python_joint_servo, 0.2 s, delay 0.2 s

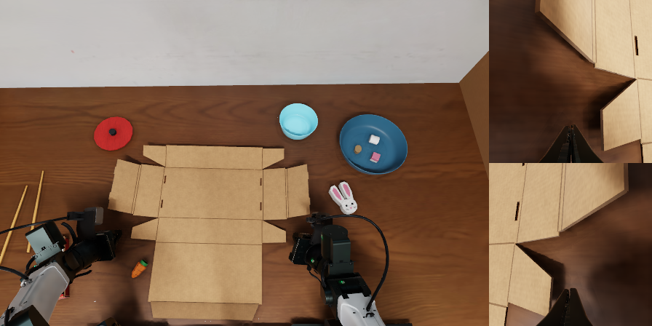R joints 5 61 11 0 -17 21, 244 -182 35, 59 33 -73, -2 -90 -43, 0. L joints 31 81 27 -15 38 18, 261 293 33, 56 -36 -75, -4 -91 42, 0. Camera 78 -32 896, 41 -2 -91, -2 -100 1
right.servo_j([0.095, 1.063, 0.199, -0.004, -0.293, 0.359])
right.gripper.move(0.000)
left.servo_j([0.538, 1.421, 0.463, -0.256, 0.663, 0.322])
left.gripper.move(0.000)

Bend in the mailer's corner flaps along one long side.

right.servo_j([0.125, 1.137, 0.150, 0.113, -0.262, 0.390])
left.servo_j([0.525, 1.480, 0.429, -0.167, 0.667, 0.300])
